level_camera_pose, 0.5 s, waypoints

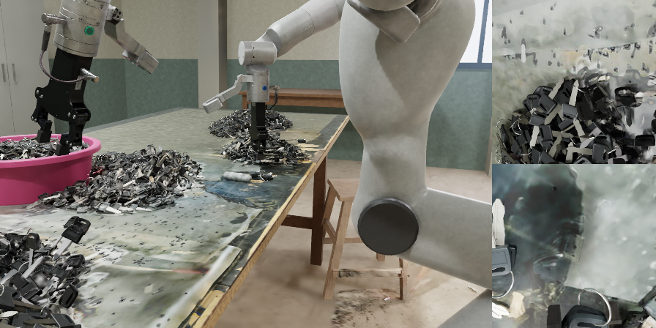R 33 245 1182, 1 100 -1, -27 1 96, 29. L -277 116 655, -35 93 13, 80 37 -48, 36. Camera 294, 0 23 97, 100 -1 0
R508561546501600499473501596029 L431529414465593513580537452036

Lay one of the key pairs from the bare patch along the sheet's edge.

R504554531499600497444502583017
